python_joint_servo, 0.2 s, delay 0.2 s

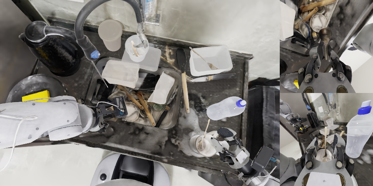R joints 30 36 -48 -129 -23 -41 -9, 310 -242 276, 64 77 6, 75 -61 -25, 50. L joints 110 48 -113 -137 -21 -2 -33, 284 158 201, 13 -25 -96, -88 -47 1, 9. Camera 245 19 859, 26 5 -96, 20 -98 0
right.servo_j([0.528, 0.628, -0.834, -2.251, -0.396, -0.712, -0.151])
right.gripper.move(0.050)
left.servo_j([1.925, 0.833, -1.977, -2.386, -0.364, -0.029, -0.584])
left.gripper.move(0.009)

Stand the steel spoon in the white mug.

right.servo_j([0.421, 0.694, -0.672, -2.259, -0.297, -0.756, -0.095])
left.servo_j([1.931, 0.847, -2.098, -2.402, -0.431, -0.011, -0.525])
left.gripper.move(0.000)
